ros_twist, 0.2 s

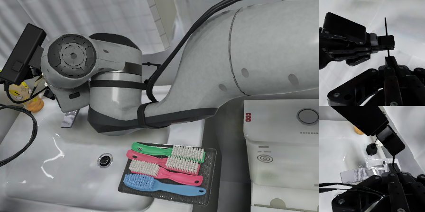R 446 372 302, 65 51 -56, 74 -60 31, 2. L 453 399 334, 32 -88 -35, 73 47 -50, 2. Camera -120 36 715, 66 14 -74, -12 -95 -29

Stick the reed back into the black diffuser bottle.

right_twist: {linear: {x: 0.000, y: 0.000, z: 0.000}, angular: {x: 0.00, y: 0.00, z: 0.00}}
right_gripper: {position: 0.026}
left_twist: {linear: {x: 0.000, y: 0.000, z: 0.000}, angular: {x: 0.00, y: 0.00, z: 0.00}}
left_gripper: {position: 0.000}
